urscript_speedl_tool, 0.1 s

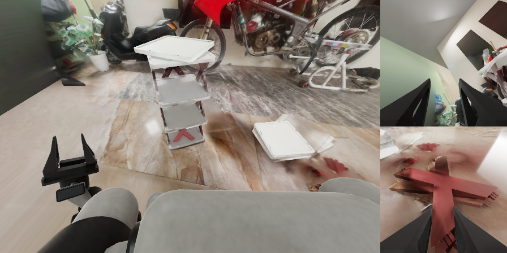R 649 696 99, 73 40 55, 61 -1 -80, 33. L -299 245 197, 5 -82 57, 76 40 51, 46. Base. Camera 733, 0 71 70, 100 1 0

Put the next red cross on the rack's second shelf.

speedl(in_tool([0.085, -0.045, 0.010, 0.10, 0.08, -0.02]), a=5) # right
rq_move(255) # right
speedl(in_tool([0.000, 0.000, 0.000, 0.00, 0.00, 0.00]), a=5) # left
rq_move(125) # left
set_base([0.000, 0.000, 0.00])
